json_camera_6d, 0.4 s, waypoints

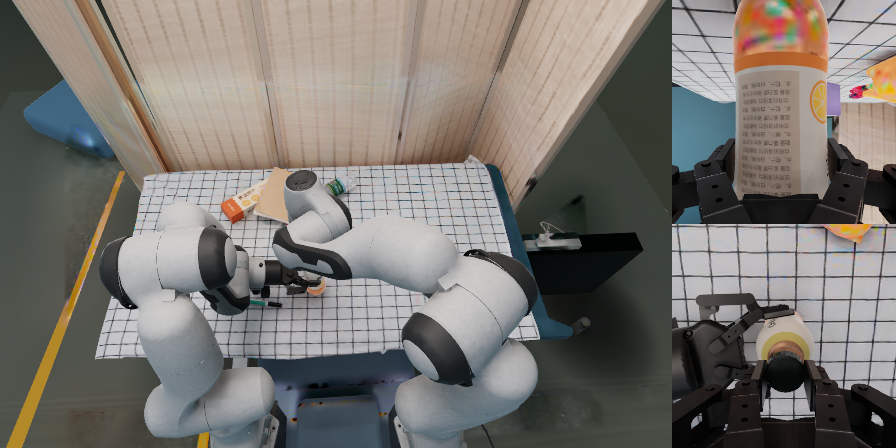R -69 86 1141, 2 55 83, 100 -2 -1, 27. L -65 148 1235, 95 3 31, -15 -82 55, 60. Camera 1219, -1 -56 -83
{"right": {"position": [-0.069, 0.086, 1.141], "rotation": [-0.016, -0.834, 0.551, 1.000, -0.023, -0.006], "gripper": 0.027}, "left": {"position": [-0.065, 0.148, 1.235], "rotation": [-0.270, 0.573, 0.774, -0.150, -0.819, 0.554], "gripper": 0.060}}

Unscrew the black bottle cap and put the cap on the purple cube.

{"right": {"position": [-0.069, 0.086, 1.141], "rotation": [-0.504, -0.717, 0.482, 0.863, -0.424, 0.273], "gripper": 0.000}, "left": {"position": [-0.065, 0.148, 1.234], "rotation": [-0.267, 0.571, 0.776, -0.148, -0.820, 0.553], "gripper": 0.021}}
